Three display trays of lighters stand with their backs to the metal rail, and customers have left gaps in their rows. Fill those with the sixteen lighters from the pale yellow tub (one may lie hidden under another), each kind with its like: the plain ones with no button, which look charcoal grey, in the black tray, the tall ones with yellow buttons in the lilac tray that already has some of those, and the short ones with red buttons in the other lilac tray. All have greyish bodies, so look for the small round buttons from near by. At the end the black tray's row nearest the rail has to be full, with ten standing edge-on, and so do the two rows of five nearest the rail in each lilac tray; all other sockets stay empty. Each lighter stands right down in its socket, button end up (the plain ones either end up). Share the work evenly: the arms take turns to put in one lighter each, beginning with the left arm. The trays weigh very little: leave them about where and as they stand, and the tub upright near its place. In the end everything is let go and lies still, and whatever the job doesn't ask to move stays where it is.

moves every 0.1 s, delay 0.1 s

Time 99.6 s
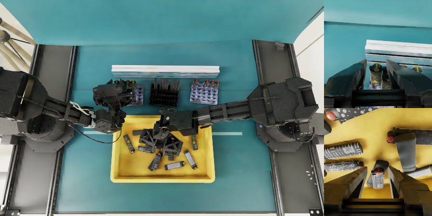C573 R499697266489594468594499466032 L456679336493531595600499508031

R499499498499499501476 L499497498496500500500
R499500498499499501476 L499495496491500500500
R499499499500499501487 L499489485484501500500
R500499500500499500490 L499484475480501499500
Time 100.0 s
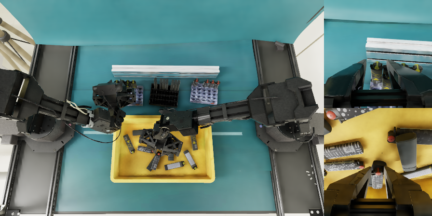C573 R498697266488594467594500466019 L456678335493537593600501508031

R500500500500500500490 L500483465479501498500
R500500499500500500490 L500484461481501497500
L500485464483501498500
L500487470486500499500
